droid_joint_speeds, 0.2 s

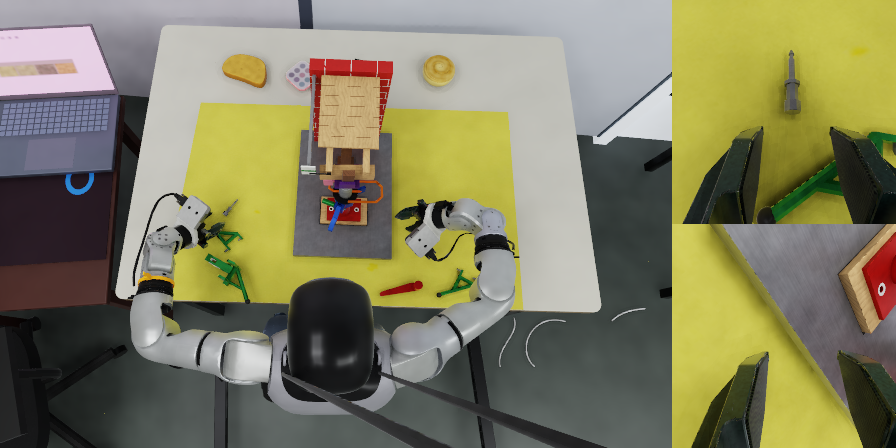R joints -62 -68 60 37 -4 -64 43, 299 -167 55, 15 58 -80, 51 65 56, 38. L joints -22 73 -20 17 -47 19 -44, 312 271 32, 57 -45 -69, -60 -80 2, 38. Camera -5 0 1024, 30 -1 -96, 0 -100 1

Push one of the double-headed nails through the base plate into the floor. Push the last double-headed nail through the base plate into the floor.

[-0.16, -0.06, -0.14, 0.10, -0.90, -0.38, -0.23, 0.51, 0.00, 0.00, 0.00, 0.00, 0.00, 0.00, 0.00, 0.52]
